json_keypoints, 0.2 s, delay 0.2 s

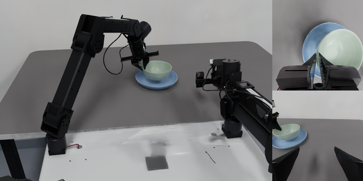R 243 -286 108, 95 9 -28, 9 -100 -2, 90. L 413 -44 68, 28 -26 -92, -17 -96 22, 4. Camera -706 133 653, 84 -11 -53, -13 -99 0
{"right": {"points": [128.7, -297.6, 142.2, 238.3, -231.9, 109.3, 248.2, -341.0, 106.9]}, "left": {"points": [378.9, -12.6, 179.2, 410.7, -55.3, 71.0, 414.9, -31.9, 65.7]}}

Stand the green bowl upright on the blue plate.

{"right": {"points": [128.7, -297.5, 142.2, 238.3, -231.8, 109.2, 248.2, -341.0, 106.9]}, "left": {"points": [379.2, -16.1, 172.3, 412.3, -57.4, 64.1, 415.7, -38.2, 59.7]}}
